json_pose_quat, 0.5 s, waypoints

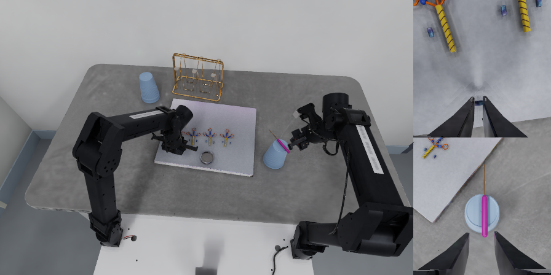R 297 -273 199, 39 26 -88, 54 -84 -1, 23. L 314 133 38, 9 -2 -100, -26 -97 0, 7. Camera -166 2 853, 57 2 -82, 6 -100 2
{"right": {"position": [0.297, -0.273, 0.199], "rotation": [0.073, -0.932, -0.273, -0.229], "gripper": 0.023}, "left": {"position": [0.314, 0.133, 0.038], "rotation": [0.004, 0.990, -0.130, 0.048], "gripper": 0.007}}

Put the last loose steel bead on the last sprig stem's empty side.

{"right": {"rotation": [0.072, -0.930, -0.276, -0.230], "gripper": 0.024}, "left": {"position": [0.384, 0.131, 0.034], "rotation": [-0.003, 0.999, -0.001, 0.045], "gripper": 0.000}}
